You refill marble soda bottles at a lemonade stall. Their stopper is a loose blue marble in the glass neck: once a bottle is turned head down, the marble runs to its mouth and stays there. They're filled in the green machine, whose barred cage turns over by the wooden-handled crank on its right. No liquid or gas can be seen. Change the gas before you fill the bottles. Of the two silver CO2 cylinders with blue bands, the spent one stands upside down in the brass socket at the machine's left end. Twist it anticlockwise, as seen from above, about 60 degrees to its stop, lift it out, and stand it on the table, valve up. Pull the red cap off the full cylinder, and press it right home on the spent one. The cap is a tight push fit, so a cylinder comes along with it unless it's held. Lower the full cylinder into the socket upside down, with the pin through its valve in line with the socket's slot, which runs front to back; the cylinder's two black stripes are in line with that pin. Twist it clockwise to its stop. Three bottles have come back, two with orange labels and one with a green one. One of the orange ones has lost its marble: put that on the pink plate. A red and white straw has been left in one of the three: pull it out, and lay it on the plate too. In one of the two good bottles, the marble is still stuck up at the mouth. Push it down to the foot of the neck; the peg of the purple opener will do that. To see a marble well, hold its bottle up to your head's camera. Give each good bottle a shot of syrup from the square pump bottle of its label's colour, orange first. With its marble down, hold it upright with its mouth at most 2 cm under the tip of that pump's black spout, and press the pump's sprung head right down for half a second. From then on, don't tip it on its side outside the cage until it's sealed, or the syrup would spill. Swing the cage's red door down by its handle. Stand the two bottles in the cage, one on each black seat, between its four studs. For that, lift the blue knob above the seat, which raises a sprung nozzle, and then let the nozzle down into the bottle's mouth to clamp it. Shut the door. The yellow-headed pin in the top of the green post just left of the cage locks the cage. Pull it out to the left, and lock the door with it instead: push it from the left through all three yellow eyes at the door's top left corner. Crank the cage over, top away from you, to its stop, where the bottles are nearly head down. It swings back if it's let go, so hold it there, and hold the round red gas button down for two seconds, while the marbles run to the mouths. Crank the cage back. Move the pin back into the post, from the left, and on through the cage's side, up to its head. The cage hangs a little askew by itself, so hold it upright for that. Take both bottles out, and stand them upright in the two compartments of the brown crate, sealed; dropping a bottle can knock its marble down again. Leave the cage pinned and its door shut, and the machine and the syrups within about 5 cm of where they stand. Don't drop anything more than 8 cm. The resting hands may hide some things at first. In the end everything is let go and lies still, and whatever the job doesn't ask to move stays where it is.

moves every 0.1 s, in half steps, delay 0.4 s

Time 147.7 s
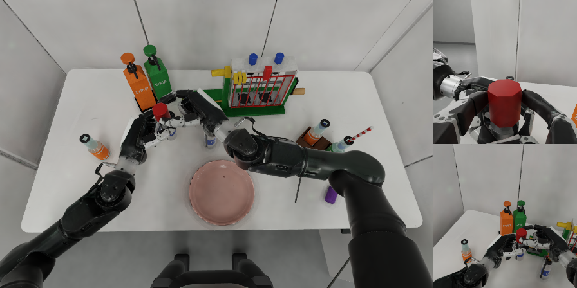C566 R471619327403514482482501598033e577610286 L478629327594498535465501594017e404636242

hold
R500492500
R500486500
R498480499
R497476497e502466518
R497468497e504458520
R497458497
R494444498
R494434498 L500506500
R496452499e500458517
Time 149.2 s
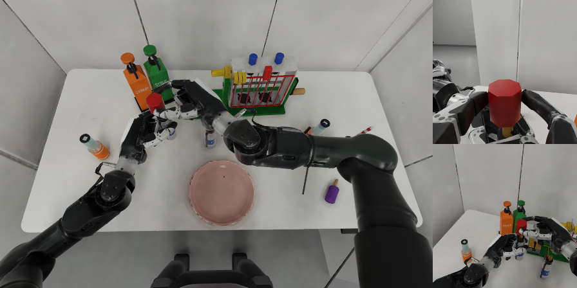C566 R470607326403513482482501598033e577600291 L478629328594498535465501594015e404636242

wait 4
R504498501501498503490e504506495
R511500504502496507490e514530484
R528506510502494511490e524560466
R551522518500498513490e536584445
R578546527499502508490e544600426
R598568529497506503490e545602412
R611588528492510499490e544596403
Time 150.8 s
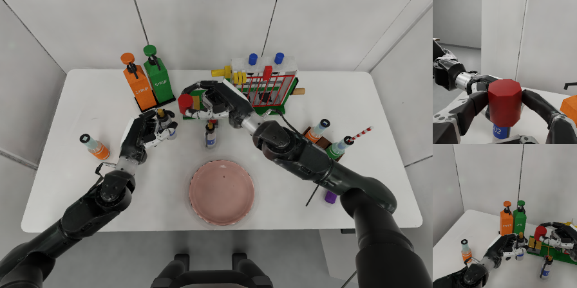C566 R489615330403508479479493597033e588621274 L478629327594498535465501594015e404636242

R502504501
hold
hold
hold
hold
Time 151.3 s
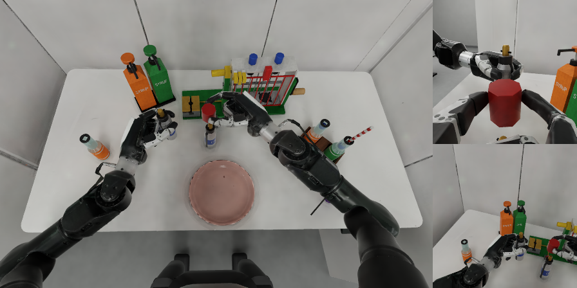C566 R500626332402510483483498599033e591629264 L478629327594498535465501594015e404636242

hold
R501512498
R501520498
R501524496497500501490
R499520496e513486506
R499518496e516482510
R501520498499498497490
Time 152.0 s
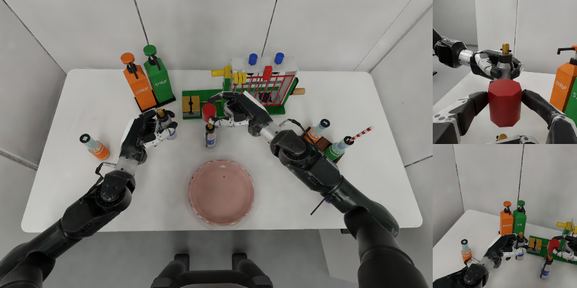C566 R501627332402511483483498599033e592629264 L478629327594498535465501594015e404636242

R504514501
R504510501
R502504501
hold
hold
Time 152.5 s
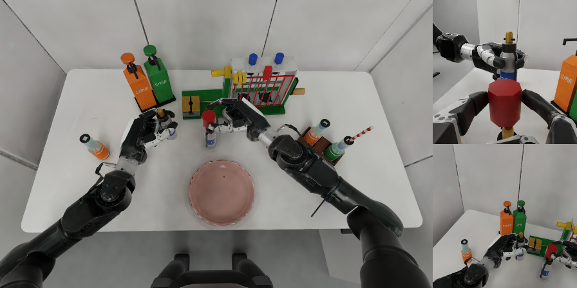C566 R501632331402510482482500598033e593628264 L478629327594498535465501594015e404636242

hold
R498504495
R496510494
R496512494
R499514497
R499514497e501496503
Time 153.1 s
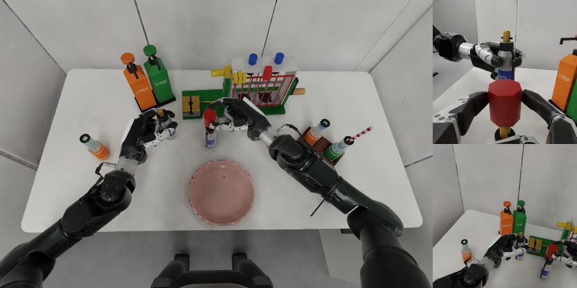C566 R501632331402510483483500598033e593628264 L478629327594498535465501594015e404636242

R499514497e502494505
R499510497
R502500505
R502496505
R501498504
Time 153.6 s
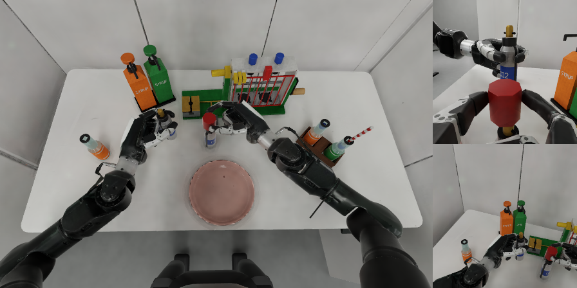C566 R500635330402509482482500598033e593628263 L478629327594498535465501594015e404636242

hold
hold
hold
hold
R501496503
R501494504
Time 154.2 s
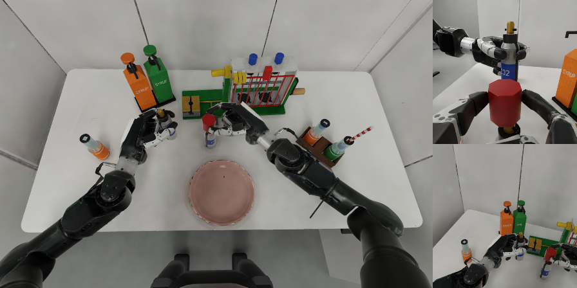C566 R500636330402510482482500598033e593628264 L478629327594498535465501594015e404636242

R501496504
hold
hold
hold
hold
R504504501
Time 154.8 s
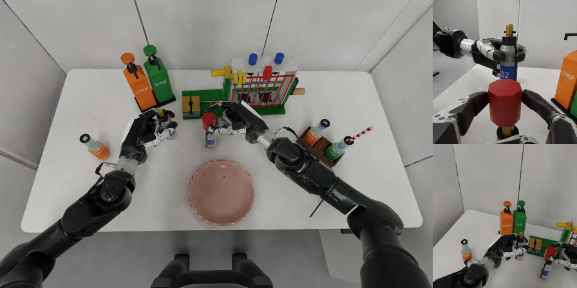C566 R500635331402510482482500598033e593628264 L478629327594498535465501594015e404636242

R506508502
R505510504
R503510503
R503512503
R502512501
R502510501
R498510499
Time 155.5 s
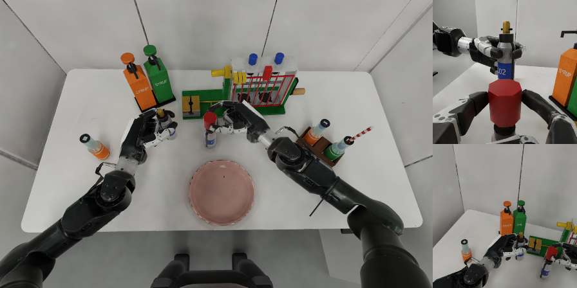C566 R501637332402510483483500599033e593628264 L478629327594498535465501594015e404636242

R497512497
R496516494
R496520492
R496522492
R498522493
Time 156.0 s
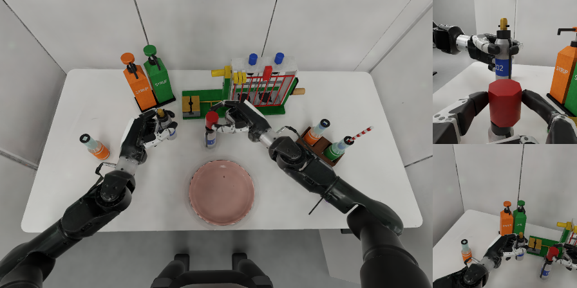C566 R503638333402509483483499599033e593628264 L478629327594498535465501594015e404636242

R498522493
R500522494
R500522494
R500522494
R500522494
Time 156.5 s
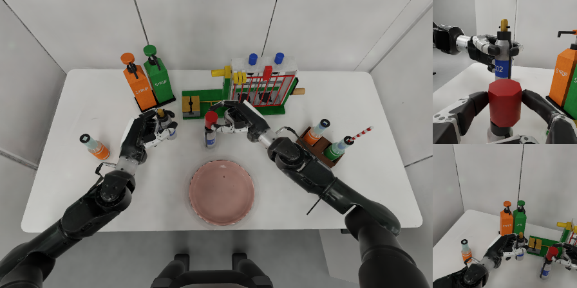C566 R502638333402508483483498599033e592628264 L478629327594498535465501594015e404636242

R500520494
R501520496
R501518496
R501518496
R503518497
R503518497
R501518496
R501518496
R501518496
R503518497
R501512496
R501504498
R501496498498500499490
R500490500
R501484503
R501478503502500501490
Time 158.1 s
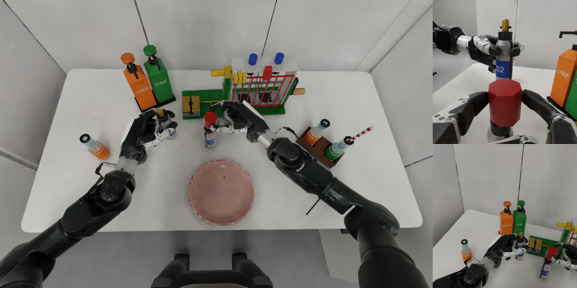C566 R501638333402508483482498598033e592629264 L478629327594498535465501594015e404636242

R502478505
R501480504
R500480506
R501480504
R499480504
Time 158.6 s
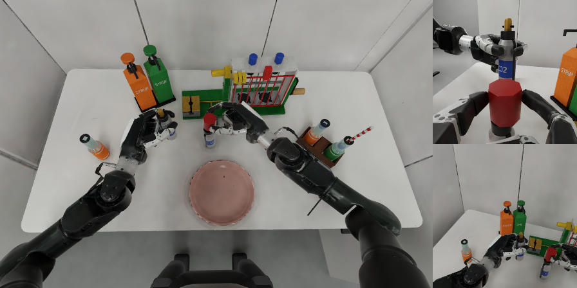C566 R501638332402509481481499598033e592628264 L478629327594498535465501594015e404636242

R499482504
R499484504
R499488502
R499490502
R499494502
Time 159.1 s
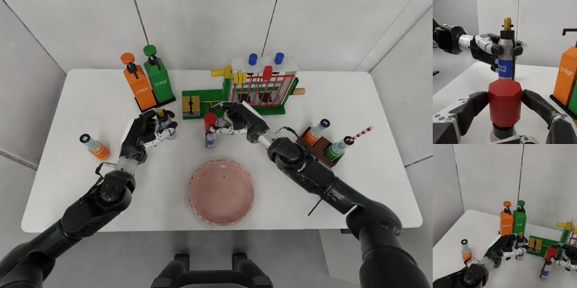C566 R501638332402510482482499598033e592628264 L478629327594498535465501594015e404636242

hold
hold
hold
hold
hold
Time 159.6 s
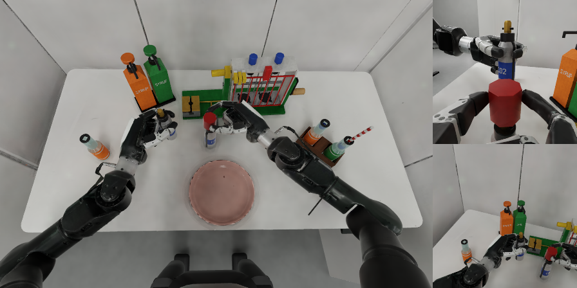C566 R501637332402509482481499598033e592628264 L478629327594498535465501594015e404636242

R498494493
R496490488
R498496489
R500502494
R503506499
R503506499
R501506498
R501506498
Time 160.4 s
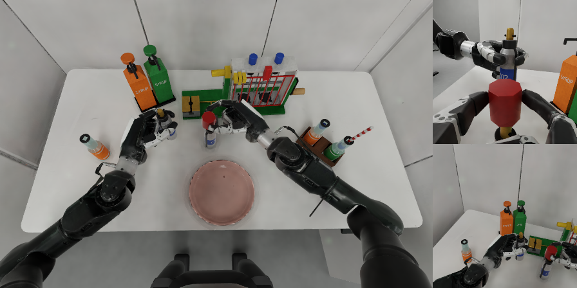C566 R500634331402508482481497598033e593628264 L478629327594498535465501594015e404636242

R501506498
hold
hold
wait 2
R500504500
R498508499
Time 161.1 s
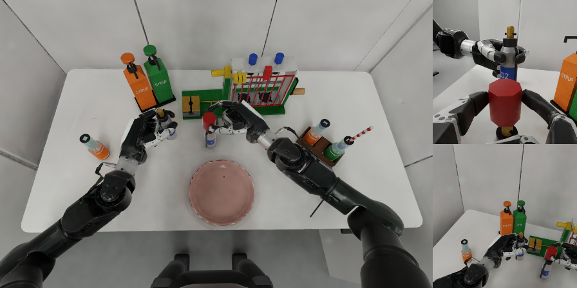C566 R501635331402509482481498598033e593628264 L478629327594498535465501594015e404636242

R498506499
R500504500
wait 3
R496500499
R494500498
R494500498
hold
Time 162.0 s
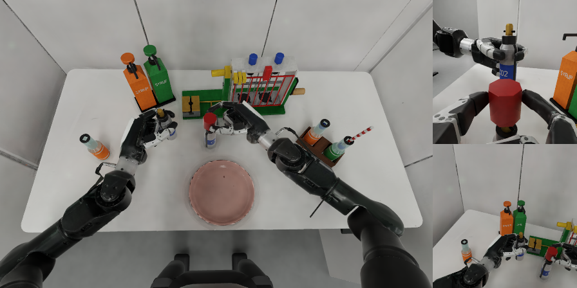C566 R501636331402509482482499598033e593628264 L478629327594498535465501594015e404636242

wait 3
R502504501
R504508499
R506512502
R505514504
R503514503
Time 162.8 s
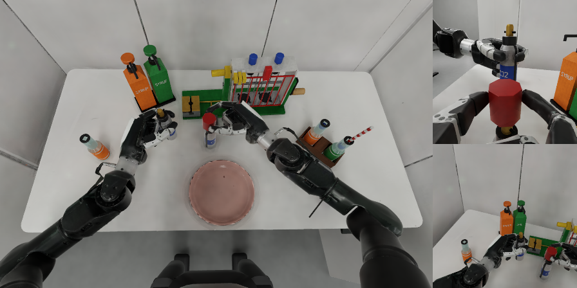C566 R501636331402508482482498598033e593628264 L478629327594498535465501594015e404636242

R502512501
R499514497
R497514497
R499518497
R501518498
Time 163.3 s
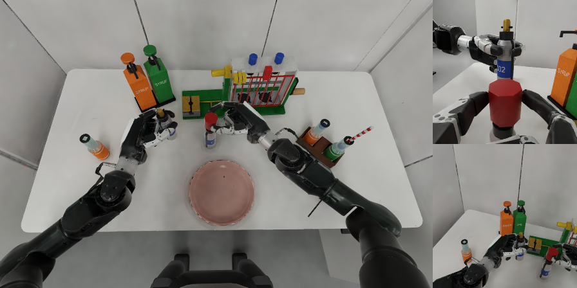C566 R502638332402508483483498599033e592629263 L478629327594498535465501594015e404636242

R499510497
R499504497
hold
hold
hold
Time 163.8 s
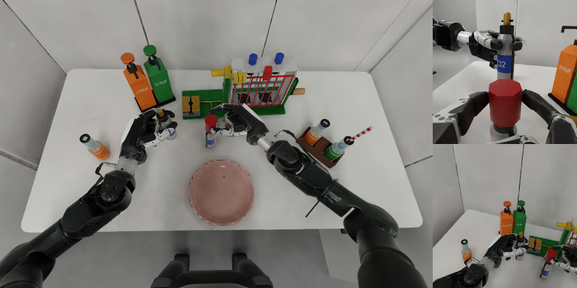C566 R502641332402508483483498599033e591630263 L478629327594498535465501594015e404636242

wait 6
R500506500
R500510500
R500512500
R500512500
R500514500
R500516500
R500520500
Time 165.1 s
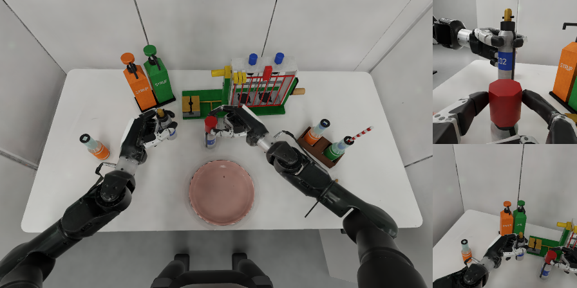C566 R502642332402509483483498598033e591630262 L478629327594498535465501594015e404636242

R501524498
R503522499
R503522499
R503522499
R503522499
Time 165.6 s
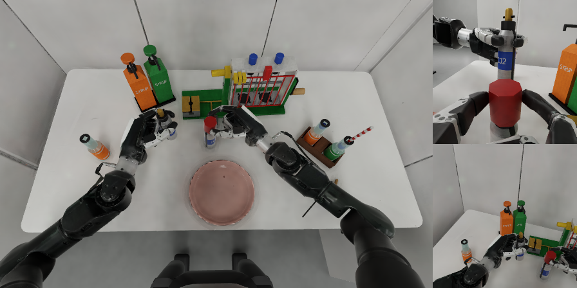C566 R501642332402507483482496598033e590631262 L478629327594498535465501594015e404636242

R503522499
R503522497
R503518497
R503516499
R503514499
R501514498
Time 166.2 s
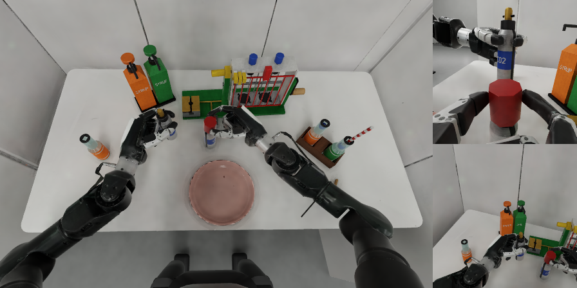C566 R501643332402507483483496598033e589631262 L478629327594498535465501594015e404636242

R501514498
R503514499
R503514499
R503514499
R503514499
R503512499
R503512499
R501512498
R501512498
R503518499498500506490
R503524499497500514490
R503524499496502511490
R502522501488502498490
R502522501480502489490
R501520498486500480490e513492500
R502512494495500477490e516488503
R503512497505500480490
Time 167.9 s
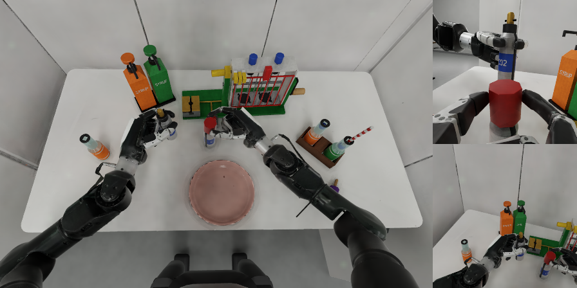C566 R501644332402499482482495598033e587633261 L478629327594498535465501594015e404636242

R506512496512498483490
R505514498515500494490
R506514500514502503490
R506516500507502511490
R506516502501502515490
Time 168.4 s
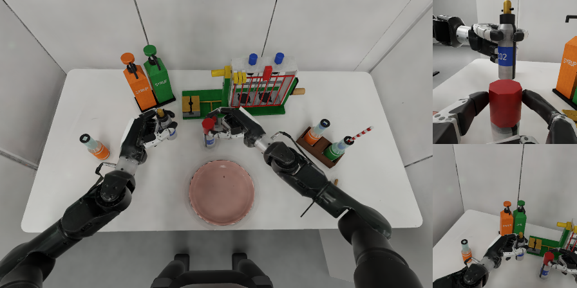C566 R500644331402511481481500598033e589632262 L478629327594498535465501594015e404636242

R507516504489502513490
R507516504482502511490
R504514499487502495490e498508489
R503514497493500483490e508500494
R503512497496500486490
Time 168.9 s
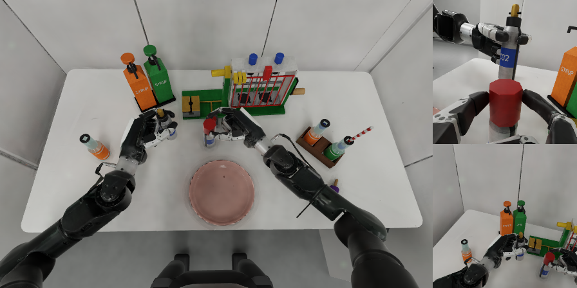C566 R501645332402505482482490598033e587634260 L478629327594498535465501594015e404636242

R505512498498500493490
R504512499
R504512499
R504512499
R504512499
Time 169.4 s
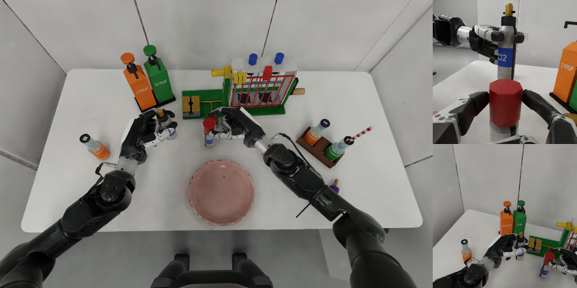C566 R501645332402506482482496598033e587634260 L478629327594498535465501594015e404636242

R504512499
R504512499
R505512498
R504512499
R504512499
R504512499
R503512499
R503502499
R503494499
R503484499
R502474501
R500454500503500503490
R497436503504500506490
R496440505506500508490
R494446504509498510490
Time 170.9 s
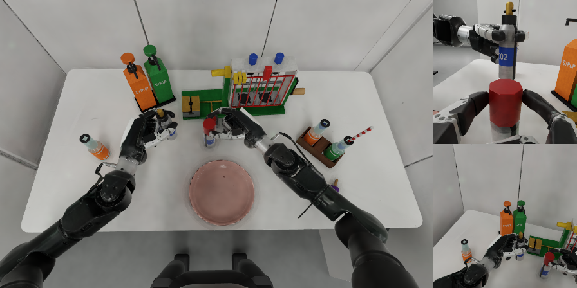C566 R501645331402508482482499598033e588634260 L478629327594498535465501594015e404636242

R496452507509498510490
R496452507509500510490
R495452509509500510490
R494454506509500510490
R496462505508500509490
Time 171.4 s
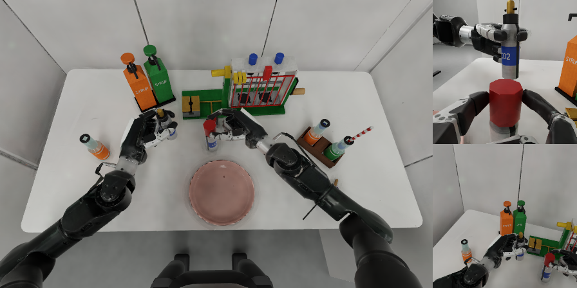C566 R501644330402511482482502598033e590633260 L478629327594498535465501594015e404636242

R499476504504500506490
R499490502
R500494500
hold
hold
hold
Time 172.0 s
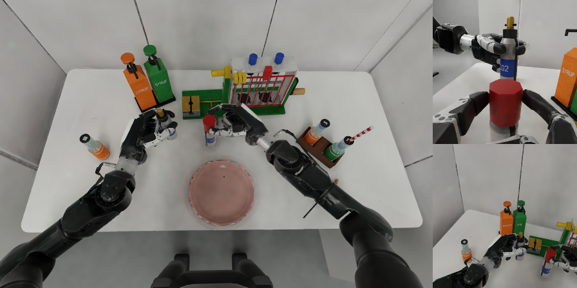C566 R501639331402508482481498598033e590632261 L478629327594498535465501594015e404636242

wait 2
R525486508500506500490 L501504504507500511490
R549472517500510500490 L501506511516500522490
R553474518501512498490 L500506513514500520490
R557476518501512496490 L500508513514500520490e481470530
R561474514499512497490 L500510513517502525490e480466533
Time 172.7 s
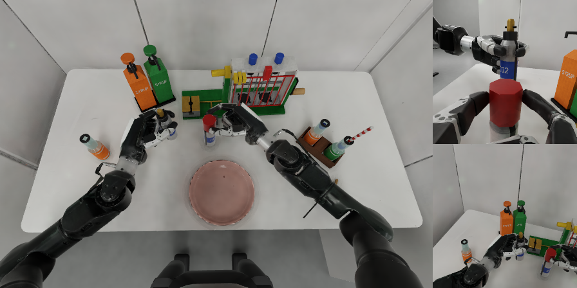C566 R501638331402507482482498598033e591632261 L478629327594499535465500594015e404636242

R549478511499510497490 L498506512515502524490
R556476517501512498490 L497504516513500524490
R559474518499514497490 L499506516516500527490
R552478516499512497490e537470496 L499508515514498522490
R556476517501512498490e539464497 L497508514513498524490e493476527
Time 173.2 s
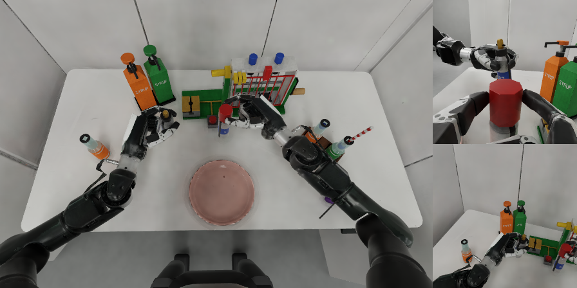C566 R515629335401507492492497600033e599627259 L479632330593512535468481593015e402632247

R557470518501512496490 L499510516514498526490e492472531
R549474517501512496490 L499504515513500524490
R553472518501512496490 L499502516513498524490
R559470520499512497490 L499506516516498529490
R552474520501512498490 L497506516511498523490
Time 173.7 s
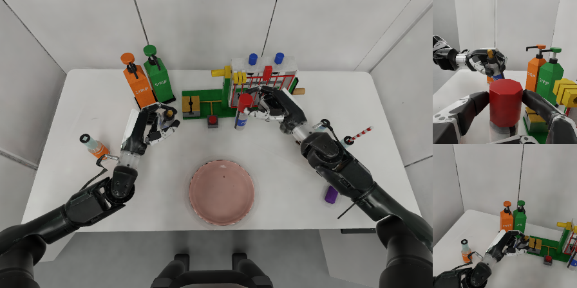C566 R526623339400506501501498600033e606622257 L479634332590525537473465590015e401629251

R555474523501514496490e532460498 L497506516511498525490
R560472523499514497490e534454499 L497506516515496530490
R551476518501512496490 L497502514511496523490
R554472521501512496490 L499502516511496523490e502478526
R562472523501514498490 L500504517514496528490e503476528
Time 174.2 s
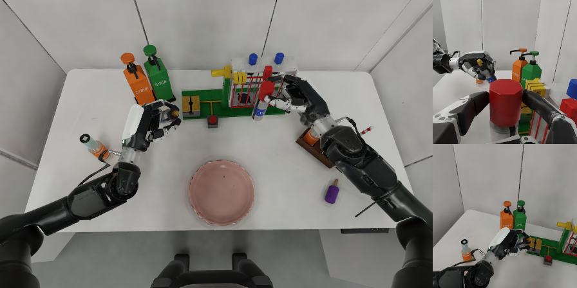C566 R539616344401506512512498599033e612616256 L479637335582540540483450585015e401625256

R554476521501514496490 L499500515512498525490
R562478523501516496490e522462497 L499498516511498525490
R566480525499516497490e525458496 L499502516513496530490
R558484522499512496490 L499496516514498528490e523390599
R562484523499514496490 L503484522519506532490
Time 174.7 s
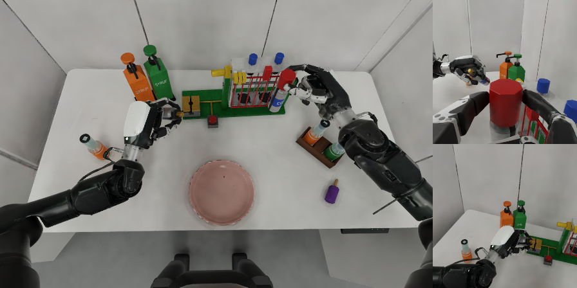C566 R550610348402507521521498598033e617609255 L479639337573551546492441580015e402620262

R540492514501510498490 L503476522514504520490
R521496507 L500484513508502509490
R508500503 L497492508
R506502502 L496498505
R506504502 L496498505
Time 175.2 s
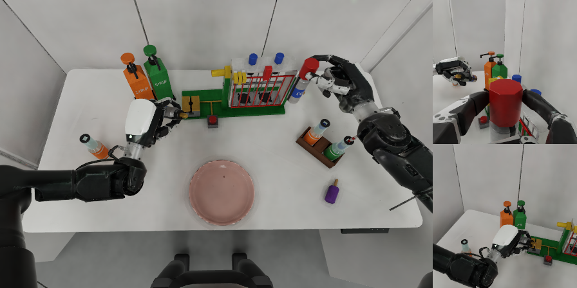C566 R563606352405507531531498595033e621603254 L479641339562561550503435576015e404605276

R506504502 L497498503
R504502501 L497498503
hold
hold
hold
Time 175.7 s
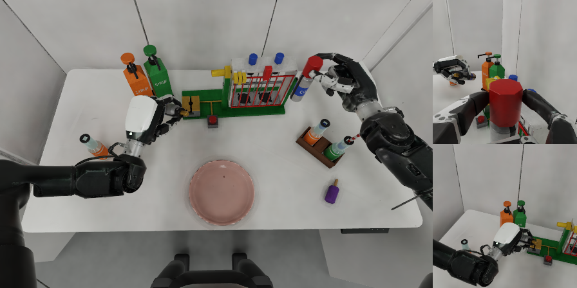C566 R564605353406507532532498595033e622602253 L479640340561561550506434575015e405603277

hold
R528496510499506497490
R557490518499512497490
R573486523501514498490
R574490519501516498490
R573498516500516500490
R572502512500516500490
R573510508500518500490
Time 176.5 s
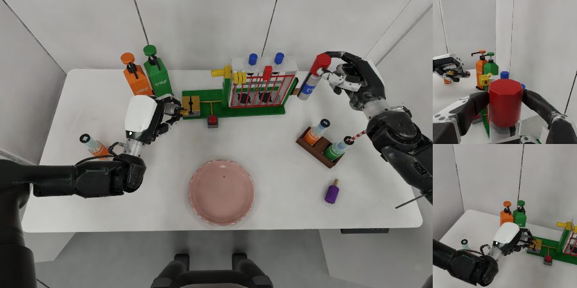C566 R571605355408509538538498593033e623601253 L479639341560561551505433574015e405603277

R574516506499520502490
R570520505499518502490
R571528503500520500490
R573530502500522500490
R570534501497522501490
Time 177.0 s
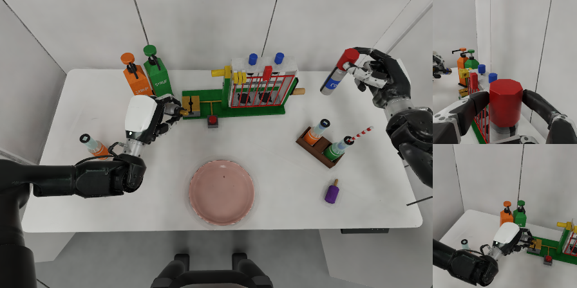C566 R590605359414509551551497586033e625600249 L479639341560561551505433574015e405603277

R568536500498522499490
R568538500500524500490
R562540498500522500490
R562544498499522502490
R565544497499524502490
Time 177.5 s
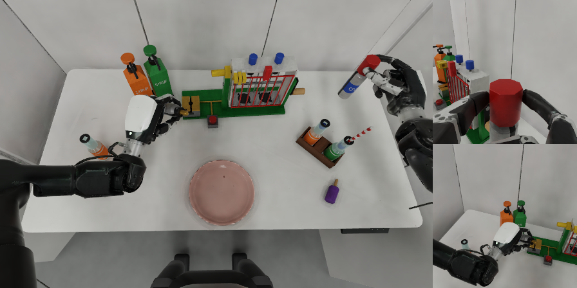C566 R607611359425508565565497576033e625602246 L479639341560561551505433574015e405603277

R563542496500524500490
R561542495498524499490
R561542495497526501490
R559540495499524502490
R555544494499522502490
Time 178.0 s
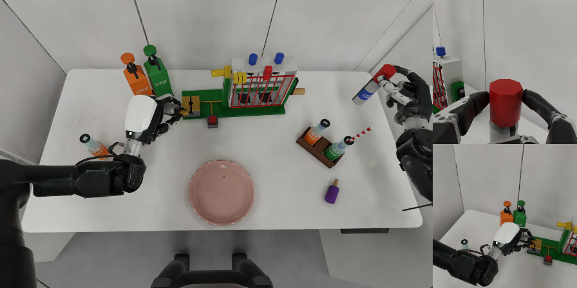C566 R621619359438508578578497563033e624606245 L479639341560561551505433574015e405603277

R551546494499522502490
R542544495499518502490
R530534498499514502490
R515530501499508502490e477530507
R501524503e477530507
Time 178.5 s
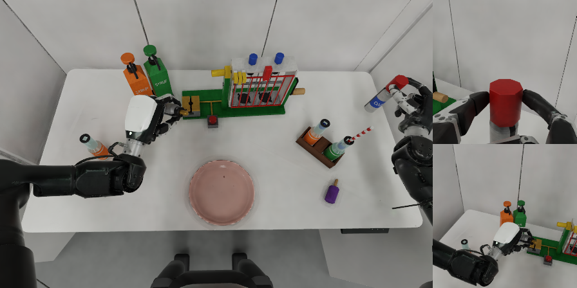C566 R636628358455508589589498546033e621611246 L479639341560561551505433574015e405603277

R500528500
R496530499
R496522501
R496518501
R495516502
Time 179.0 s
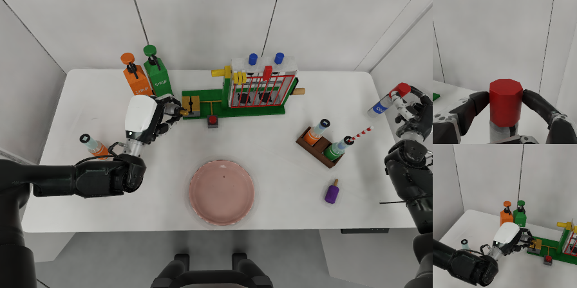C566 R642635357463507593593499537033e616617248 L479639341560561551505433574015e405603277

R495516502e481520506
R492512504e482520504
R497510501
R496510501
R496506501
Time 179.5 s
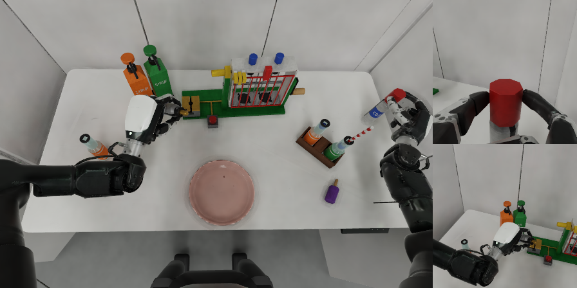C566 R643640357463508593593499537033e614619248 L479639341560561551505433574015e405603277

R496504501
R496504501
R496502501
R495502502
hold
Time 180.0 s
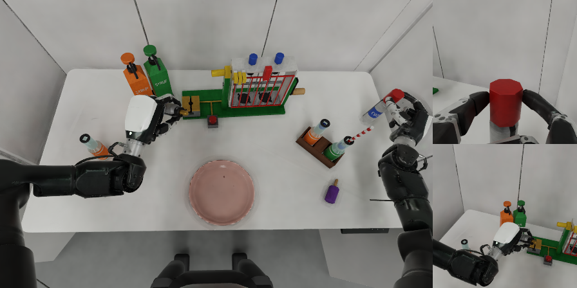C566 R643641357463507593593499537033e612621249 L479639341560561551505433574015e405603277

hold
hold
hold
hold
R500504500
